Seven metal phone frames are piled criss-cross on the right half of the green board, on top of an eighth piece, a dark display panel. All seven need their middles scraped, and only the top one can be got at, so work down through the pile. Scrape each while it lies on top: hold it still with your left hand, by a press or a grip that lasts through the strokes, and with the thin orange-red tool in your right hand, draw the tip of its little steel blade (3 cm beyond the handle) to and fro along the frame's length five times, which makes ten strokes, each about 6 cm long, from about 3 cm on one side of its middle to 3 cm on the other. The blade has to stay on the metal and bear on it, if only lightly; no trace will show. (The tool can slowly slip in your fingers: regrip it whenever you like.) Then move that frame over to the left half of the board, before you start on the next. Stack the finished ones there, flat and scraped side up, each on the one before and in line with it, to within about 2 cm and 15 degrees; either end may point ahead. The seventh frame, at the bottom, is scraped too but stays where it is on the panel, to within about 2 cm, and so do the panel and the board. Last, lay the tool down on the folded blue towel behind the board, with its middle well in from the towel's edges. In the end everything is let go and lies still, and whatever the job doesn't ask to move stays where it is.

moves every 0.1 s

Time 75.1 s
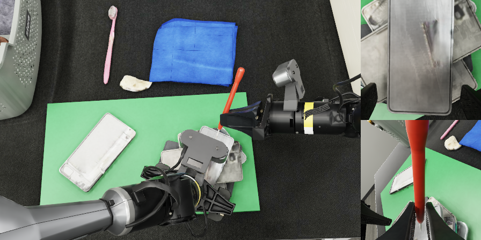C567 R512689331406529516532569565011 L499702301513594531591502458086

R497503494 L499508498
R498503494 L499505498
R498503494 L499505499
R498502495 L499505499
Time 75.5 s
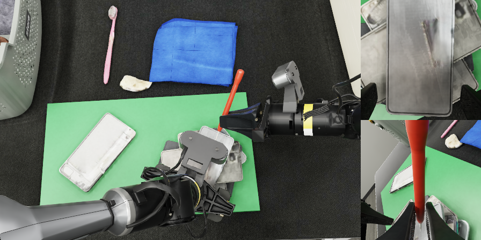C567 R512690330406530515532569565011 L499703301513594531591501458086

R498501497 L499504499
L499503499
hold
hold
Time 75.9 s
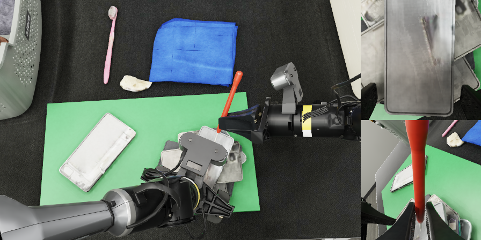C567 R512690330406530515532569565011 L499704301513594530590501457086

hold
hold
R500506499 L500500501500500500468
R500512498 L500500501500500500468
R500511498 L500500501500500500481
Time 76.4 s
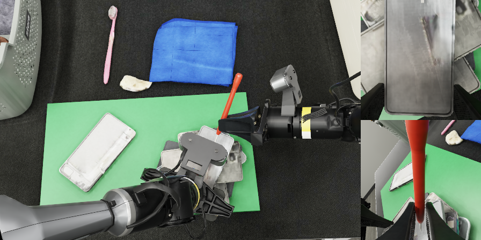C567 R512692329406529515532570564011 L499704301513594530590501457069

R500506499 L500499500500500500486
R500503500 L500499500500500500486
R500503500 L500500500500500500486
R500503500
R500503500
R500502500
R500502500
R500502500
R501502500
R501502500
R501502500
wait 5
R494502486
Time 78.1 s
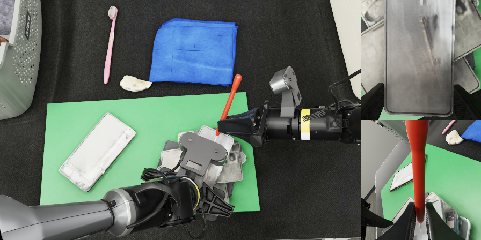C567 R511692329405528515531570565011 L499704301513594530590501457069

R488503473
R487503471
R485502467
R484503463
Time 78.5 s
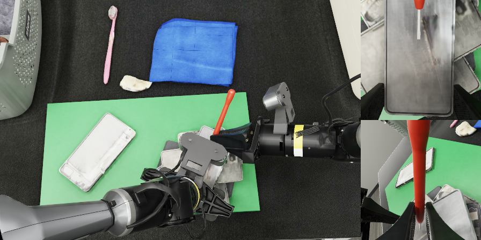C567 R507692321405528516531570564011 L499704301513594530590501457069

R486502468
R499501494
R510501519
R512501523
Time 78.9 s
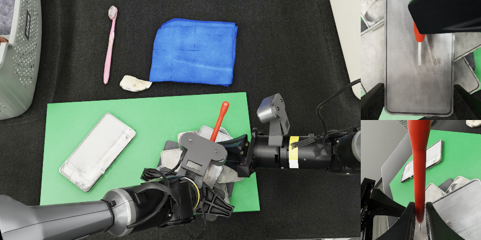C567 R506693317405528514530570565011 L499704301513594531590501457069

R516501533
R519501539
R517501536
R506501509
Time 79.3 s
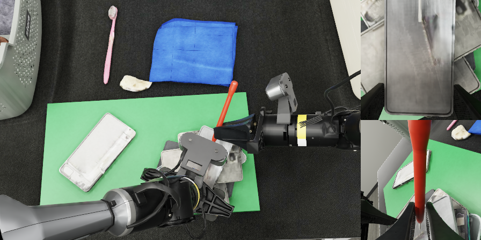C567 R510693326405528514530570565011 L499704301513594531590501457069

R494502484
R491502478
R487502470
R484502464
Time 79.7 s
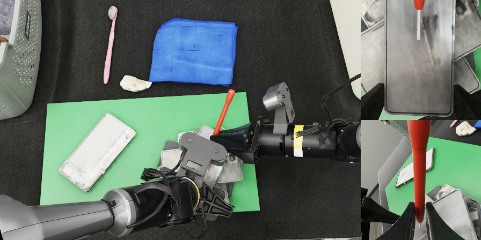C567 R507693321405528516531570564011 L499704301513594530590501457069

R487502469
R499501494
R510501518
R512501523
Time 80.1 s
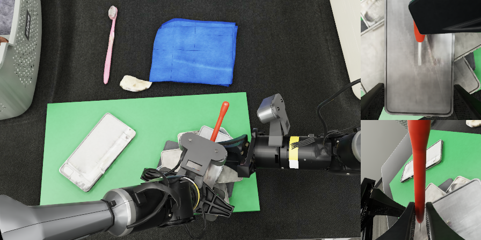C567 R505693316405528514530570565011 L499704301513594530590501457069

R516501533
R519501539
R517501536
R505501509
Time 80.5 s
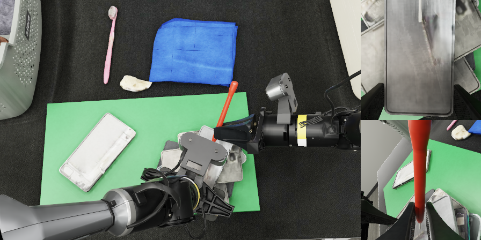C567 R510693326405528514530570565011 L499704301513594531590501457069

R494502484
R492502479
R487502471
R484502464
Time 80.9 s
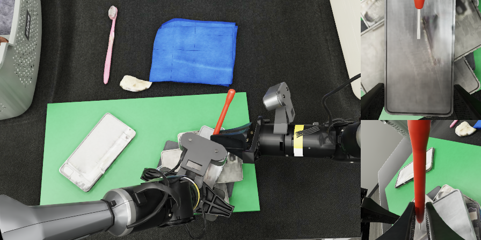C567 R508693322405528516531570564011 L499704301513594530590501457069

R486502468
R499501494
R510501518
R512501523
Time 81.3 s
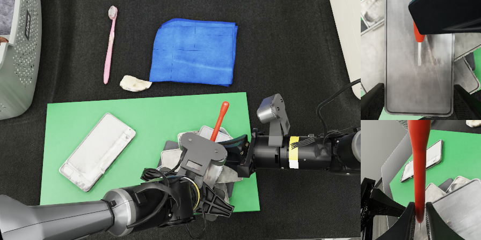C567 R506693317405528514530570565011 L499704301513594530590501457069

R516501533
R519501539
R517501536
R506501510
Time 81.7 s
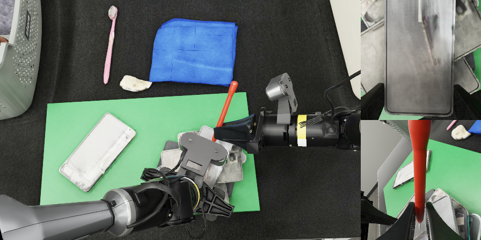C567 R510693326405528514530570565011 L499704301513594530590501457069

R494502484
R491502479
R487502471
R484502464
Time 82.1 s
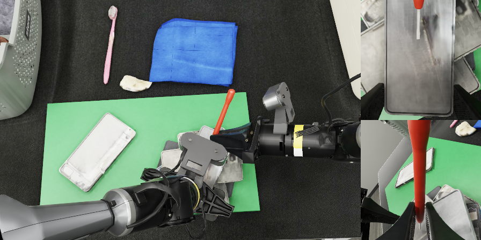C567 R507693321405528516531570564011 L499704301513594530590501457069

R487502468
R499501494
R510501518
R512501523
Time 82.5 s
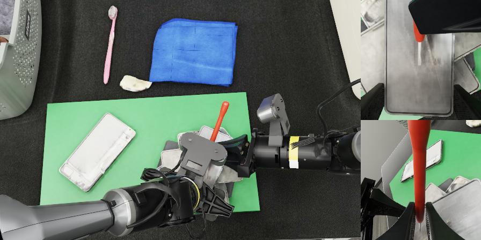C567 R506693317405528514530570565011 L499704301513594530590501457069

R516501533
R519501539
R517501536
R505501509
